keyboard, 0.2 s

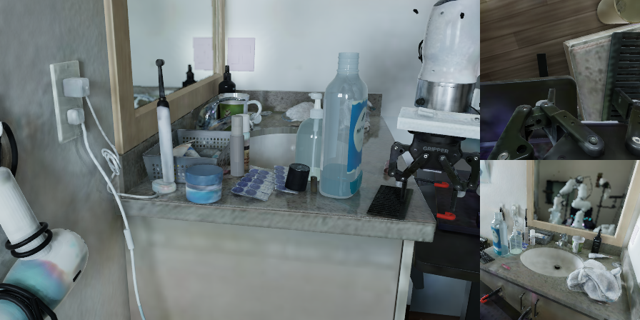R 331 308 742, -3 100 -2, -90 -2 43, 77. Camera 315, 0 29 96, 100 0 0

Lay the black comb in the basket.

> d13 s2
